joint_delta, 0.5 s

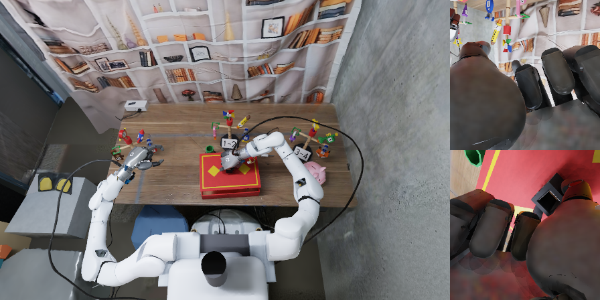R joints -9 -38 -42 -91 -52 76 28, 450 -30 163, 25 2 -97, 1 -100 -2, 35, tips -39 -142 234, -38 -187 234, -9 -140 134, 11 -142 126, 27 -153 114. L joints 88 56 -29 -101 -6 -41 -14, 449 299 329, 26 -77 -58, 92 2 39, 40, tips -42 145 229, -42 194 229, -13 148 138, 9 151 137, 24 157 120. Camera -110 -33 1416, 47 2 -88, 0 -100 -2

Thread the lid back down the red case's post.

R519476449492458468428465t500500500i500500500 L500500500500500500500499i500500500
